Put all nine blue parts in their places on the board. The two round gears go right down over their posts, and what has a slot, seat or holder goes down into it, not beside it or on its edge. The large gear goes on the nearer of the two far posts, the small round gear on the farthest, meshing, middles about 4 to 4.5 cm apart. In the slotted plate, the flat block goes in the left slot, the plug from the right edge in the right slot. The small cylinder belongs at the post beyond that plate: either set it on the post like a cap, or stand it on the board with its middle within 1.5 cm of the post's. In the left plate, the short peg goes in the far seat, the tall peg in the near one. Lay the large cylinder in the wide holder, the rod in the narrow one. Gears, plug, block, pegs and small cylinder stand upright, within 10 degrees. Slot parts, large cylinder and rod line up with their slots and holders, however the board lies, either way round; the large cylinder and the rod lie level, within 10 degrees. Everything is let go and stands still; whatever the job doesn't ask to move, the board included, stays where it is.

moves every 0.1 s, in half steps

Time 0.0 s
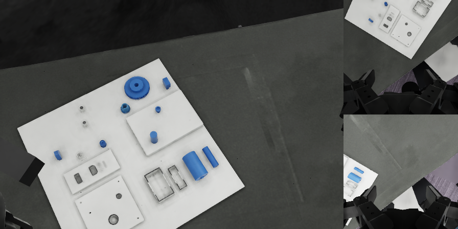C566 R569615288502600501588499452085 L447615262500600503588501452085

L518514525500488500500
L537528551500474500500
L560550581498464500500
L567560592498464501500
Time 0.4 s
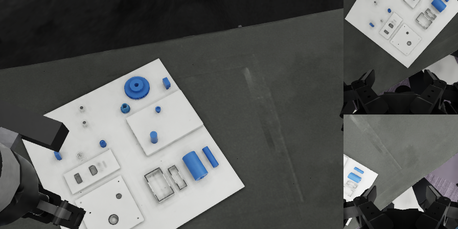C566 R569615288502600501588499452085 L454621272500600503594501467085

L573570601498464501500
L573572601500464502500
L573578601498464500500
L572580599498466500500
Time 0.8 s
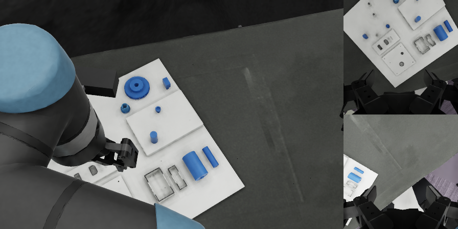C566 R569615288502600501588499452085 L468634290500600502599501488085

L569588594498464500500
L568592590500464500500
L563602584498464500500
L560606581498466500500
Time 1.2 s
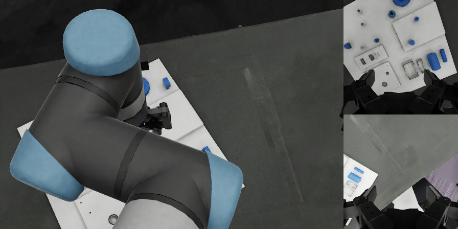C566 R569615288502600501588499452085 L480650307500600501599500511085

L549610566498464500500
L542612552498464500500
L525598531498464500500
L516586519498466500500
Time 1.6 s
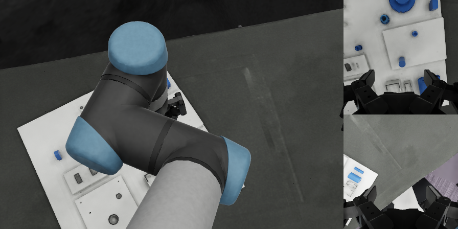C566 R569615288502600501588499452085 L486669316500600501594500533085

L507558504498464500500
L504544499498464500500
L501522494498478500500
L501514494498492500500
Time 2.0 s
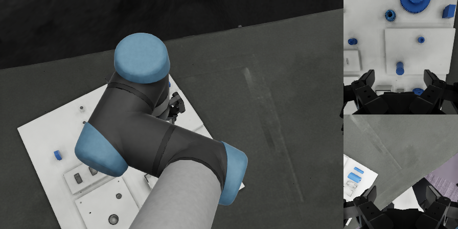C566 R569615288502600501588499452085 L487675317500600501587500549085

L501506494
L501506494
L501506494
L501504496
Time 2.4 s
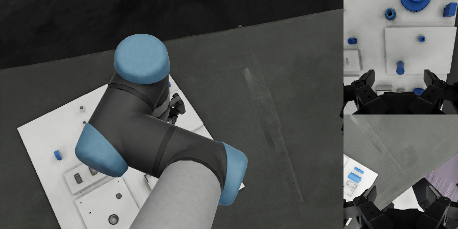C566 R569615288502600501588499452085 L487676317500600500587500549085

hold
hold
hold
L501500502500500500460
L503500503500498500460
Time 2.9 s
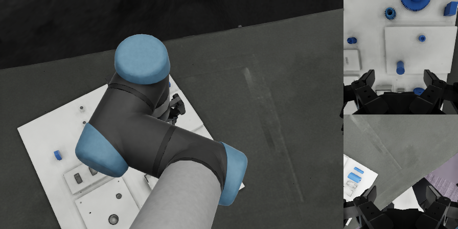C566 R569615288502600501588499452085 L487676317500600500587500549077

L503502503500498500460
L501506502500500500460
L501512502500500500473
L500518502500500500483
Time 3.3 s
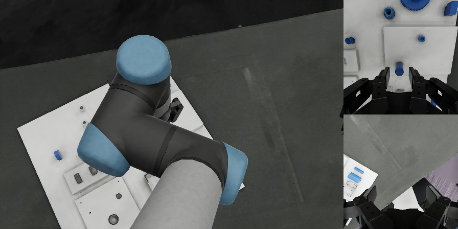C566 R569615288502600501588499452085 L487677317500600500587500550031

L500520502500500500493
L500520502
L500514500
L498510500
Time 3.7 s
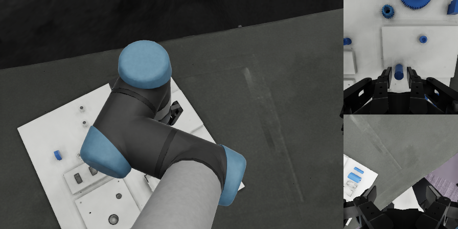C566 R569615288502600501588499452085 L487680317500600500587500549028

hold
hold
L500500500
hold
L500498500500500500472
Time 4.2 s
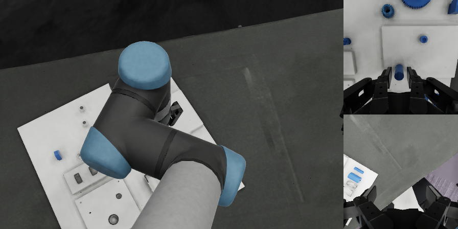C566 R569615288502600501588499452085 L487681317500600500587500549028

L500498500500500500472
L500498500500500500472
L500498500500500500485
L500498500500500500485
L500498500500500500485
L500486500
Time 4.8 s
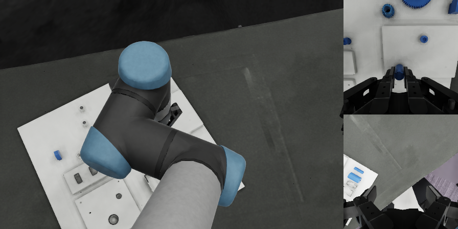C566 R569615288502600501588499452085 L487681317500600499587501549015

L500474502
L500460502
L500454502
L488462474
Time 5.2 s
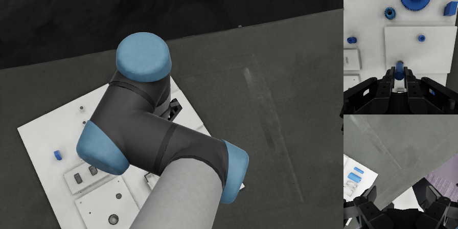C566 R569615288502600501588499452085 L487675316500600499587501549015

L476474450
L458486415
L452490399
L445494385
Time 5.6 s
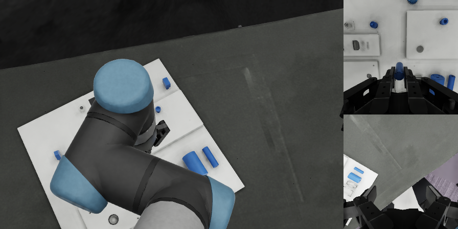C566 R569615288502600501588499452085 L480673301500600499587501549015

L443496382
L446500389
L448504396
L459508417
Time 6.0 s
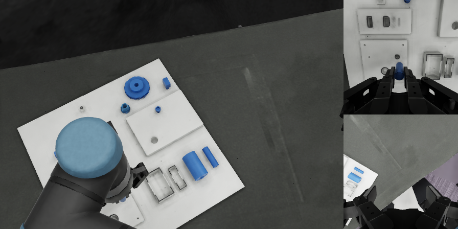C566 R569615288502600501588499452085 L470673281500600499587501549015

L466512431
L479516460
L488520474
L496512493
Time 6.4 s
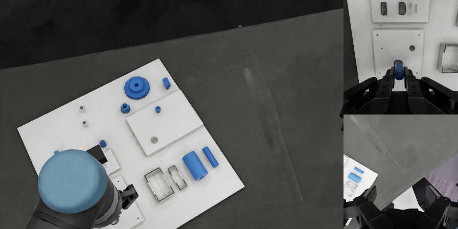C566 R569615288502600501588499452085 L467676274500600500587500549015

L499506496
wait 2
L498504500
L498508500
L498510500
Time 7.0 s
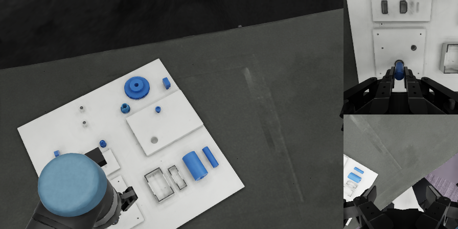C566 R569615288502600501588499452085 L466677273500600500587500549015

L500510500
L500510500
L500510500
L500508500
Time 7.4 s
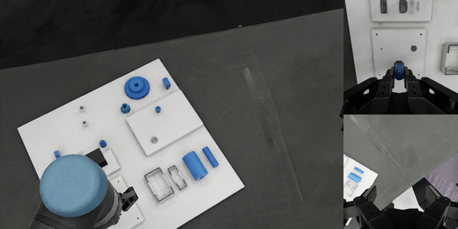C566 R569615288502600501588499452085 L466678273500600500587500549015

L500508500
L499510498
L499512498
L500500500
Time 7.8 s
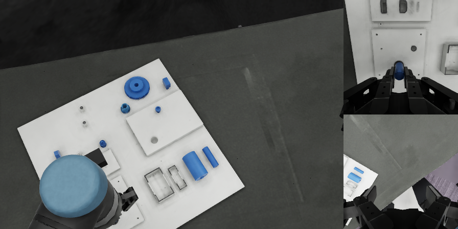C566 R569615288502600501588499452085 L466679273500600500587500549015

L500500500
L500488500
hold
hold
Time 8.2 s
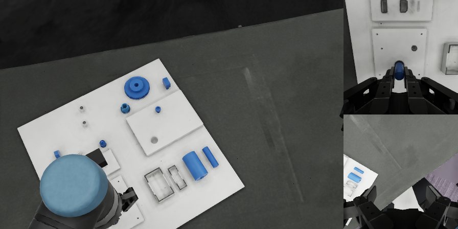C566 R569615288502600501588499452085 L466678273500600499587501549015

hold
L501492502
L501488502
L511476530
L520470559
L535476598
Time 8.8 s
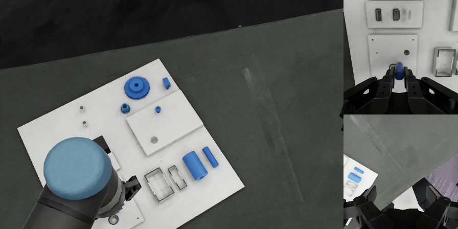C566 R569615288502600501588499452085 L469674280500600500587500549015

L541490616
L540508611
L533516595
L521526557
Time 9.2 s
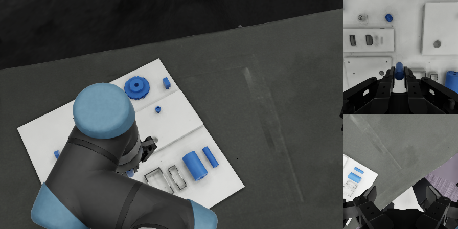C566 R569615288502600501588499452085 L475675298500600500587500549015

L512528534
L501520511
L500510506
hold
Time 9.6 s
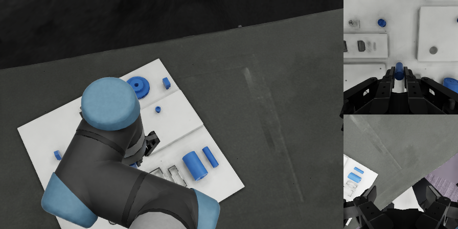C566 R569615288502600501588499452085 L476678301500600500587500549015

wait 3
L500502502
L500506500
L500508500
L500508500
L500506498502500499490
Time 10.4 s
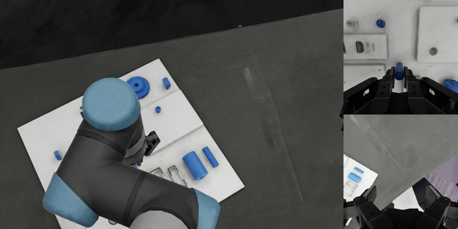C566 R569615288502600501588499452085 L476679301500600500587500549015

L500506498
L499506498
L499504498
hold
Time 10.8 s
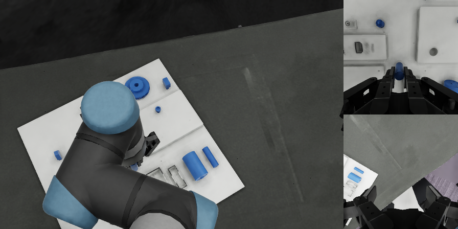C566 R569615288502600501588499452085 L476680301500600501587499549015

hold
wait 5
L500500500500500500514
L500500500500500500511
L500500500500500500511
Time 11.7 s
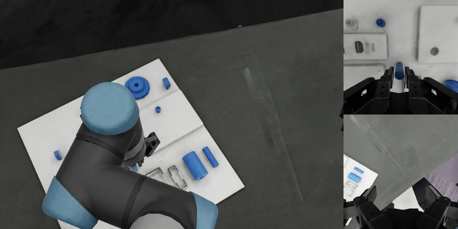C566 R569615288502600501588499452085 L476680301500600501587499549024

L500498500500500500505
L500478500
L500458500
L501452502
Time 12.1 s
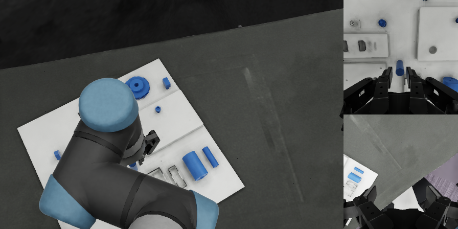C566 R569615288502600501588499452085 L476676300500600500587499549026

L501462502
L501480502
L501490502
L501496502
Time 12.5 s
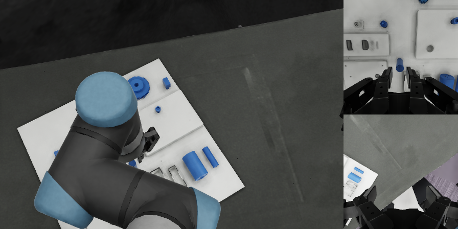C566 R569615288502600501588499452085 L476673300500600501587499549026

L501496502
hold
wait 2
L500516502
L500532502
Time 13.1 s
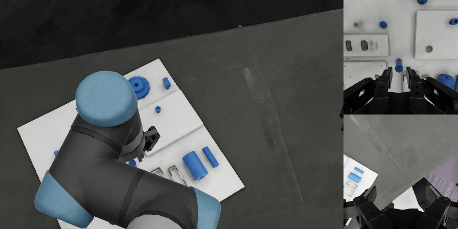C566 R569615288502600501588499452085 L476674301501600501587499549026

L500542502
L498540500
L499530498
L499522496
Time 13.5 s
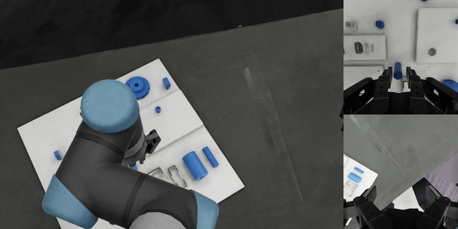C566 R569615288502600501588499452085 L476680301501600501587499549026

L499510496
L497508497
L497504497
L497504497
